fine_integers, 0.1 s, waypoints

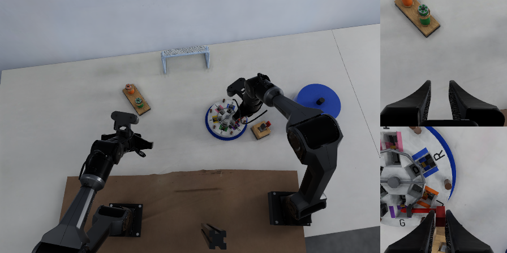R 350 -190 68, 1 0 -100, 57 -82 1, 12. L 256 228 142, 43 -11 -90, -24 -97 0, 24. Camera -11 44 991, 33 -1 -95, -7 -100 -1
34993,-18997,6763,29955,9318,78,1155,25599,22754,14196,29849,-3606,6942,2364

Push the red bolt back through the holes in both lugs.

34566,-18315,6762,30099,9180,-11,0,25607,22759,14198,29793,-3836,6896,2368
